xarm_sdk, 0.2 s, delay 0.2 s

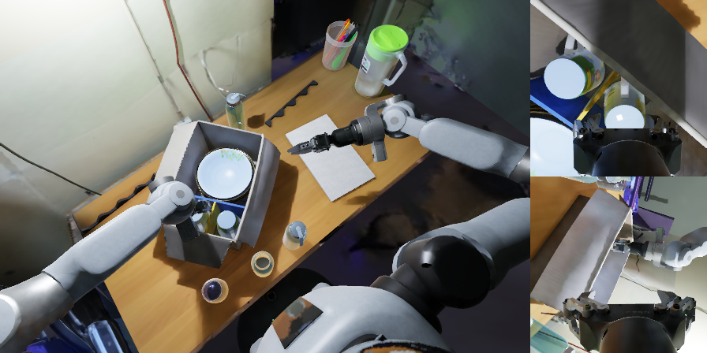R 379 -264 293, 46 84 -28, -19 40 89, 102. L 473 38 89, 16 -8 -98, 24 97 -4, 75. Camera 147 11 963, 30 -25 -92, -63 -77 0
right.set_servo_cartesian([378.9, -264.3, 293.2, 107.5, 20.3, 157.6])
right.set_gripper_position(849)
left.set_servo_cartesian([472.8, 37.5, 88.6, -177.9, 10.2, 166.8])
left.set_gripper_position(628)

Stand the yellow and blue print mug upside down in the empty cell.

right.set_servo_cartesian([378.8, -264.3, 292.9, 107.4, 20.3, 157.6])
right.set_gripper_position(850)
left.set_servo_cartesian([472.6, 39.9, 104.4, -178.4, 10.0, 166.9])
left.set_gripper_position(701)
